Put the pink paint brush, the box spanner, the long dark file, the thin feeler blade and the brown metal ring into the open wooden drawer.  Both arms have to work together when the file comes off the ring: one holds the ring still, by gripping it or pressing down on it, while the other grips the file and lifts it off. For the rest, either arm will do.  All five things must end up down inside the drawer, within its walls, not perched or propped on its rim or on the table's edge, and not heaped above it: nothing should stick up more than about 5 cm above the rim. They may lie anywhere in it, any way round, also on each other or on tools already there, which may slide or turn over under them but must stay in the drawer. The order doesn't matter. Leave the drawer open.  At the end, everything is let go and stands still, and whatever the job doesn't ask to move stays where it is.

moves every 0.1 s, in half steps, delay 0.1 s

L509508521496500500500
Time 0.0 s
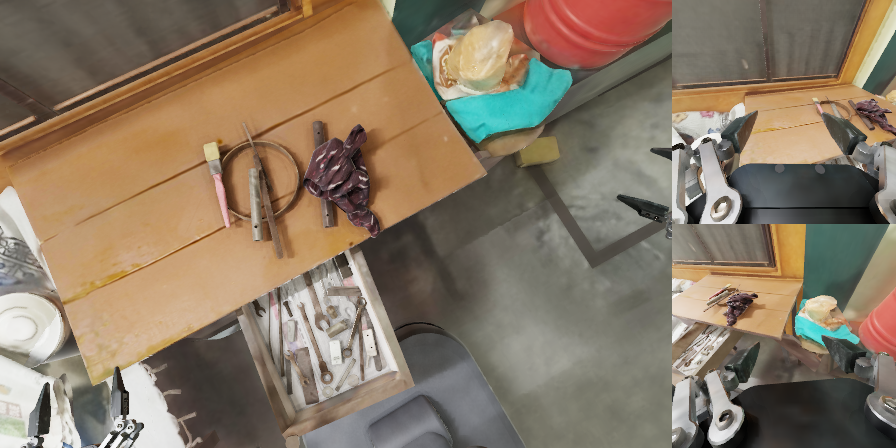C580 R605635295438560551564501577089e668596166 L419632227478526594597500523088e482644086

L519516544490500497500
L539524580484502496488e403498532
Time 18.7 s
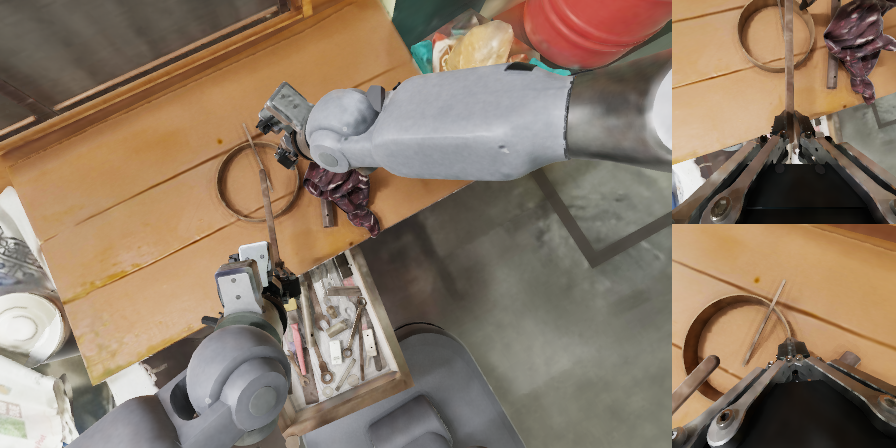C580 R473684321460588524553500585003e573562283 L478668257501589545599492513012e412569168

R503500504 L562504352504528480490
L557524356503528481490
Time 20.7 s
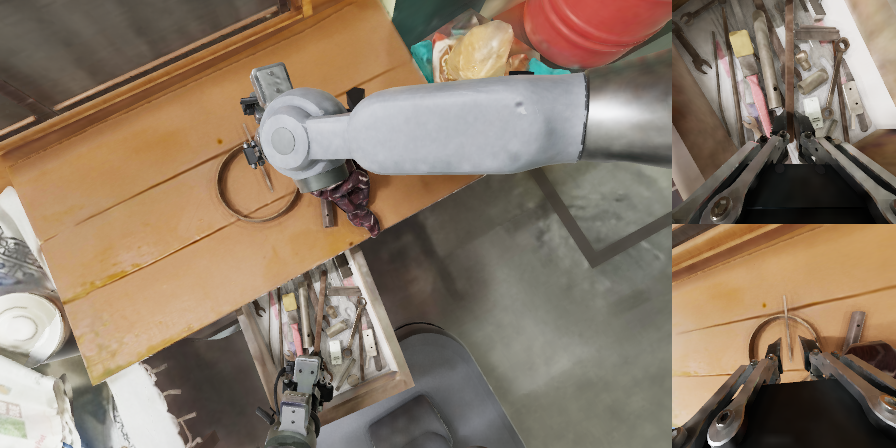C580 R467668314466591526588521543025e575562283 L491713222510588547599494490012e411603153

hold
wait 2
R488526505 L500502500500500500514
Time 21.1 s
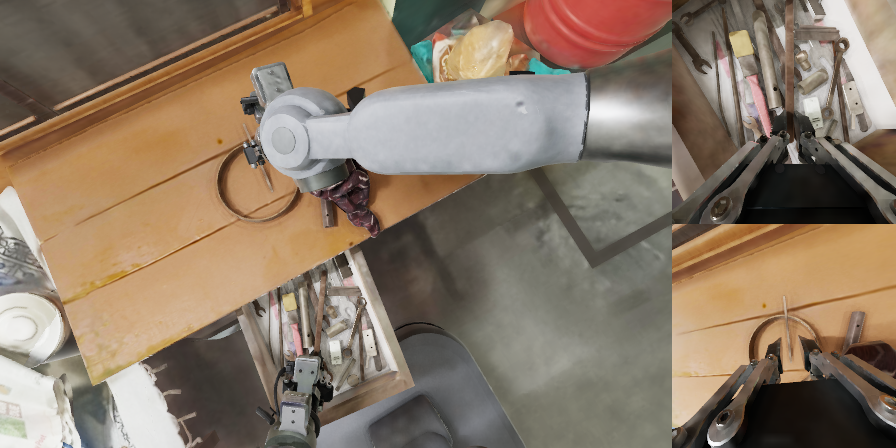C580 R467668314466591526588520543025e575562283 L491713222510588547599494490012e411603154

R478552511 L500504500500500500514
R476566514e479576509 L501500498500500500512
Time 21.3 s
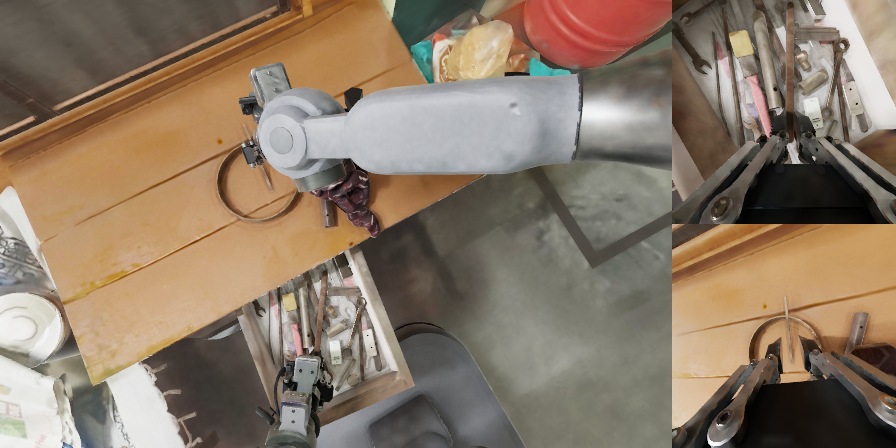C580 R465672315466590526588521543025e573566283 L491713222510588547599494490020e411603154

R481564515e486584509 L501498498500500500505
R482552508496504503500 L501468498
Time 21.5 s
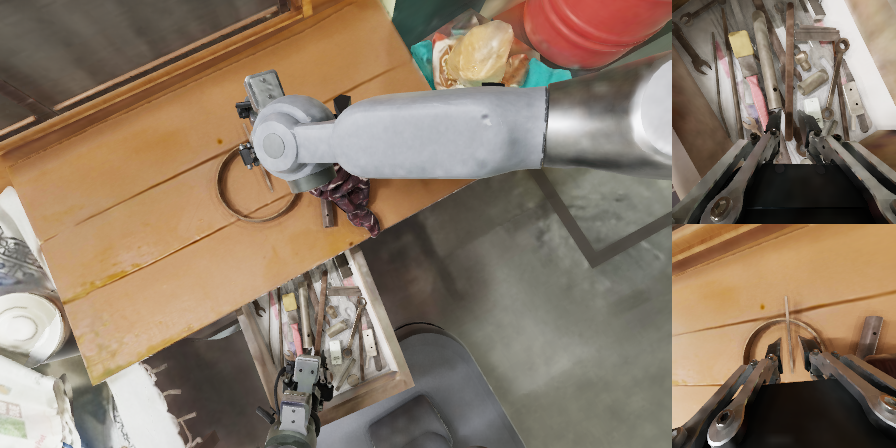C580 R463678317467591526588520543025e571572284 L491713222510588547599494490024e411603153

R487540507 L501440498
R490522506500502500495e499546502 L502400501494500494500
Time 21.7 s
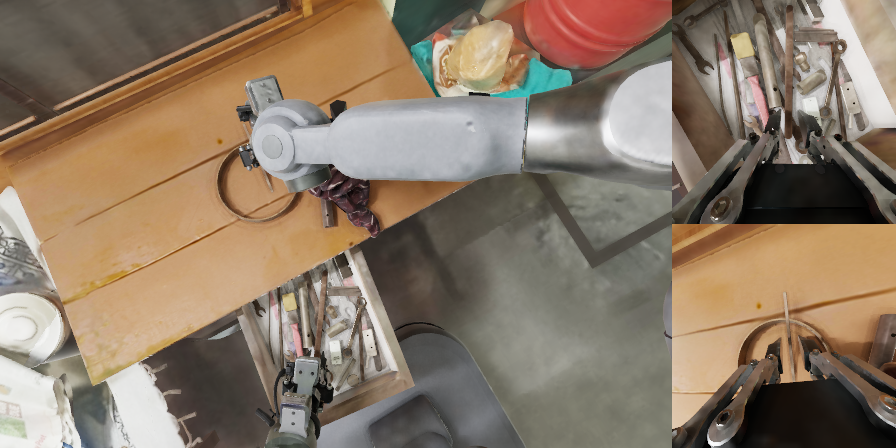C580 R462682317466591526588521542025e570577284 L491708221510588547599495490024e410600152

R495512504500500500495e508546502 L502376501487500491500
R495506497496500503476 L491354516486500488500e490432442
